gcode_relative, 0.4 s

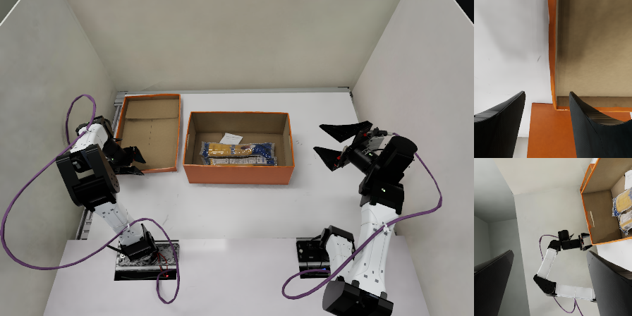R 246 -243 335, 85 51 -16, -17 -3 -99, 84. L 308 370 62, -2 -15 -99, 100 4 -2, 50. Camera -165 4 933, 51 -1 -86, -2 -100 0

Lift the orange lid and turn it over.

T1 G91 G1 X0.6 Y0.4 Z0.1 A-0.1 B0.2 C0.1 S84.6
T2 G91 G1 X-0.4 Y-2.3 Z-20.5 A0.1 B-0.2 C-0.1 S49.9
